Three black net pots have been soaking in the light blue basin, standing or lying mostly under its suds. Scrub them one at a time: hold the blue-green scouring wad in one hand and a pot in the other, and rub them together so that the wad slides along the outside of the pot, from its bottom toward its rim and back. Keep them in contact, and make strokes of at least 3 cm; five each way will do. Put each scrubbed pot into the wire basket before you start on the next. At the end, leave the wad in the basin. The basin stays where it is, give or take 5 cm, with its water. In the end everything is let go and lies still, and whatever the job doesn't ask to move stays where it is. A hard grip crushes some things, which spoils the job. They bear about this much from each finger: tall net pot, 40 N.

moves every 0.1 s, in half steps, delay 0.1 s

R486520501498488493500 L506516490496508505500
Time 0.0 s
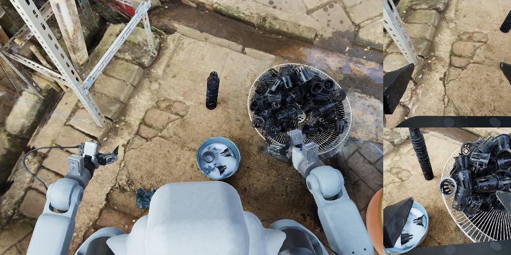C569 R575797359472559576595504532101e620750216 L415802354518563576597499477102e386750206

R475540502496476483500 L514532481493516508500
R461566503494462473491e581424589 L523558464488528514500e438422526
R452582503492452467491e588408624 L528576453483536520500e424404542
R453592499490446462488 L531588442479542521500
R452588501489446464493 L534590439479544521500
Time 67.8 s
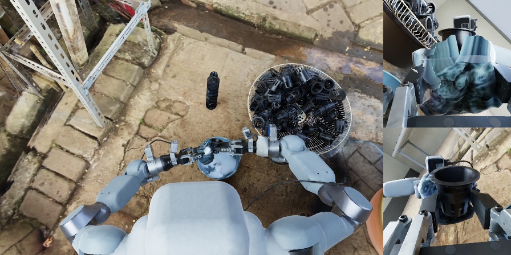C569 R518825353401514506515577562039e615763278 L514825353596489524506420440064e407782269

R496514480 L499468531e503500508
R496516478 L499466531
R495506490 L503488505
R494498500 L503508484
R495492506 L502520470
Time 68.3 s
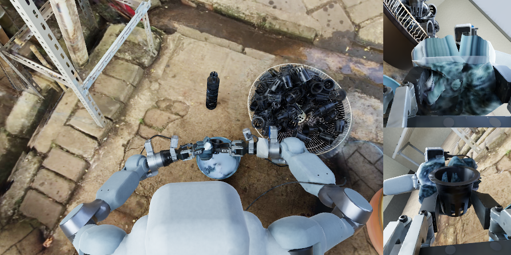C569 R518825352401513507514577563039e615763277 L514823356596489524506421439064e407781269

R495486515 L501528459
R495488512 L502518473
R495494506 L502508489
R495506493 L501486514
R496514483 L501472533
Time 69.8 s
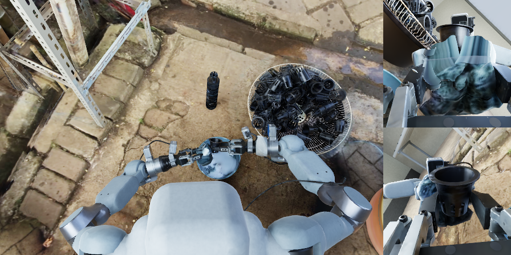C569 R517824353401513505514577562039e615763279 L512825351596488523505421439064e407782267

L489502504
L488504505e501502493
L488504505
L490504505
L490506502
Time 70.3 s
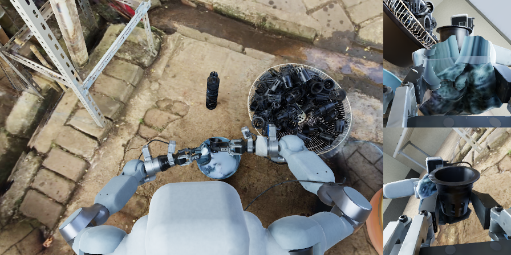C569 R517824353401513506514577562039e616762279 L512825351596488523505421439064e406782266

L492506503
L490506502
L490506502
L490506502
L490504502
L490504502
L492504503
L492504503
L492504503
R526492501501498498504 L472506502497500503504
R553486503504498495500 L453508502496500507500
R584480510514488478500 L468528507492496522500
R599474511524476463500 L496542510487494536500
R599464517531470455500 L527546502485496545500
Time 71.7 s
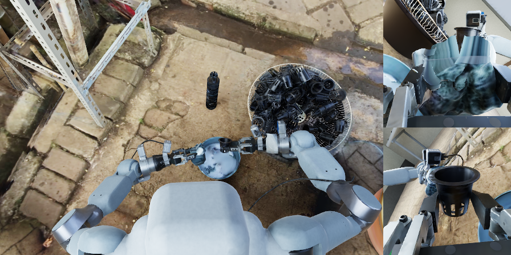C569 R533821354404528499519568571039e621754279 L507832353596505526519419445064e402779265

R592468513532468451500 L540548503484496549500
R589472511530466450500 L550546501481496550500
R590474512532466451500 L550546501481496550500
R590482512532466451500 L550542506484496549500
R591488511532466451500 L550542506484496549500
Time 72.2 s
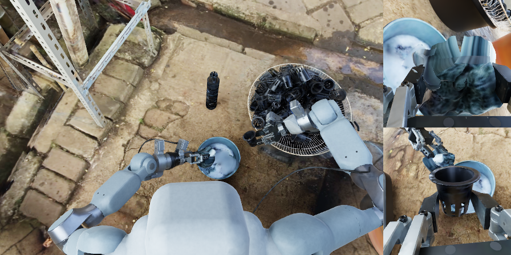C569 R560817358430571488519534592039e630736283 L517849354580554525560429462064e403779267

R590496509531466452500 L549544508482496548500
R590504509529466451500 L546546511482496548500e579516574
R588512508530466450500 L536552513487496536500e564502576
R586514508532466451500 L524562513492500528500
R580524506528468455500 L510574506493498518500
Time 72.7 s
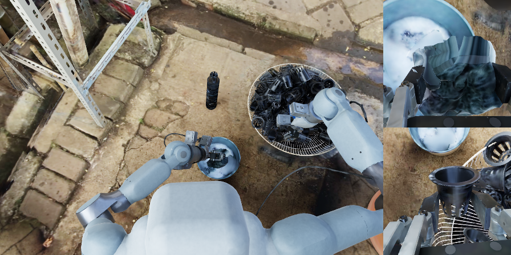C569 R586819361474596498498501600039e634727281 L529862356554582518583451472064e419784280

R573530505525470459500 L506568505496498507500
R544550498515482473500 L498570506e507486538
R515568492505492488500 L498570506e505480544
R502564491498496496500 L492556506
R498548493 L492546503
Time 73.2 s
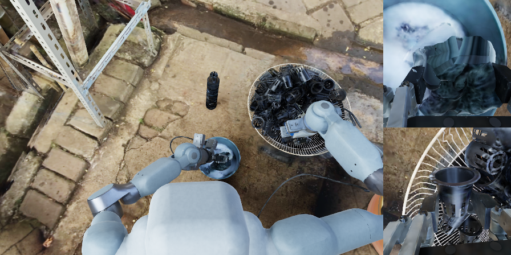C569 R597831362494599508483491598039e635725278 L532877356552584517584453473064e426782288

R500534500 L496534505e505488528
R498530499 L495530506e501482533
R497518497500498500521 L488518508502500504528
R498508496500498500521 L489510504500500503529
R497502497500500500516 L493504502499500502521
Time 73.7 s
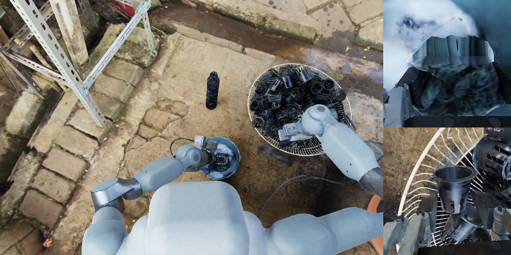C569 R597836363494599508483491598055e634728279 L532882357552584517584454473086e427781292

L493504502499500502506
L493504502
L493504502
L493504502
L493502502
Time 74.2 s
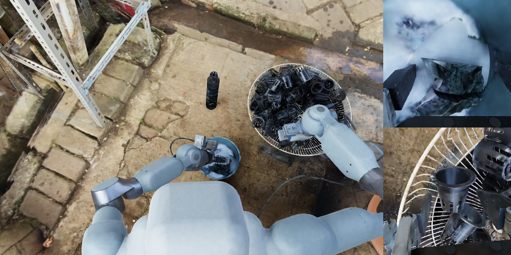C569 R597836363494599509483490598059e634727279 L532882357551584517584454473092e426780292

L494502500
L496502502
L496502502
L496502502
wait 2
R501480498 L485480495
R503460497 L474462491
R503434503 L468440488
R499422504 L471426485e432470502
R499410504 L469414487e427462508
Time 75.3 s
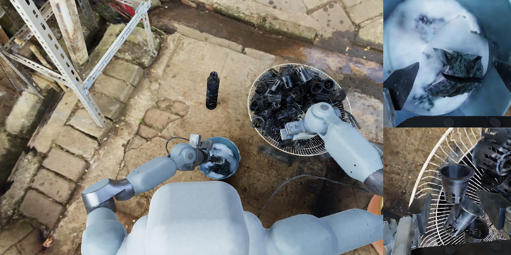C569 R598826361494600508483492598059e636724276 L525872354551585516585454474092e417778290

R500404503 L467410490
R500408506 L475410486
R498418506 L479412487
R497438503 L485430493e454458516
R499454504 L490448496e463456524
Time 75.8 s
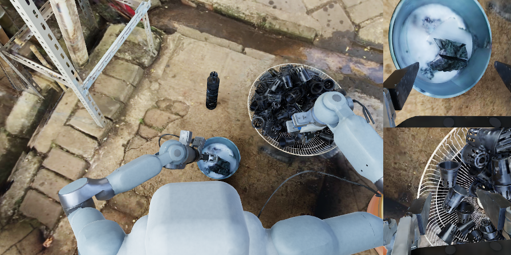C569 R598806360494600508483491598059e638718273 L517853352551584516585453474092e404770290

R500476503 L493474499
R499488504 L498492499
R500496503
R500496503
R500496503
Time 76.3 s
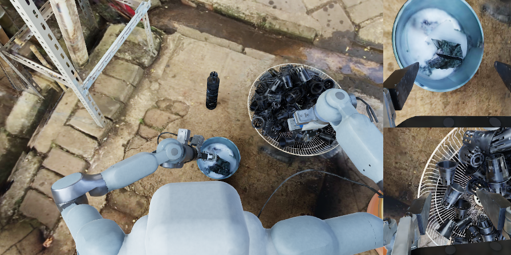C569 R598803361494599508483491598059e638717273 L516849352551584517585454473092e401766293

R500496503
R500496503
R500496503
hold
hold
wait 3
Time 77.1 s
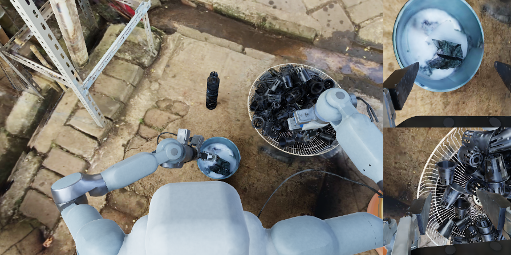C569 R598803361494599508483491598059e638717273 L516849352551584517585454473092e400766293

hold
hold
hold
hold
hold
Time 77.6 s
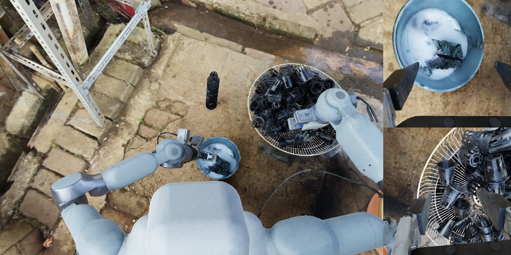C569 R598803361494599508483491598059e638717273 L516849352551584517585454473092e400766293

hold
hold
hold
hold
hold
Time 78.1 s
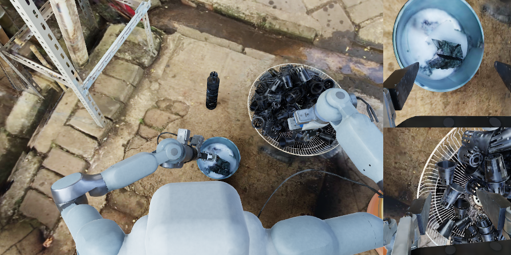C569 R598803361494599508483491598059e638717273 L516849352551584517585454473092e400766293

done
